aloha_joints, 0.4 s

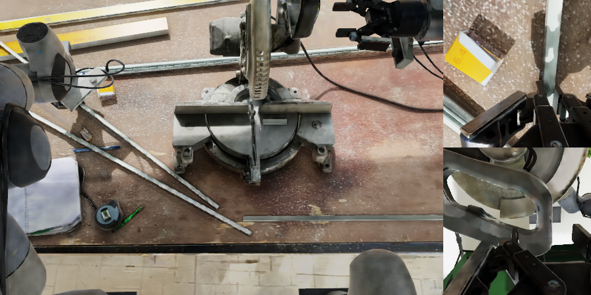R joints 96 -79 -85 -107 11 114 -89, 588 -262 421, 2 100 0, -100 2 0, 65. L joints 12 33 -2 -110 5 145 -45, 620 415 22, 2 3 -100, -78 62 1, 13. Camera 29 -13 1097, 38 0 -93, -2 -100 0
[0.207, 0.579, -0.038, -1.927, 0.084, 2.534, -0.790, 0.15, 1.671, -1.385, -1.490, -1.865, 0.197, 1.989, -1.548, 0.73]

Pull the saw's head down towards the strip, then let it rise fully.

[0.225, 0.493, -0.053, -1.912, 0.059, 2.418, -0.765, 0.00, 1.671, -1.385, -1.491, -1.865, 0.197, 1.989, -1.548, 0.73]
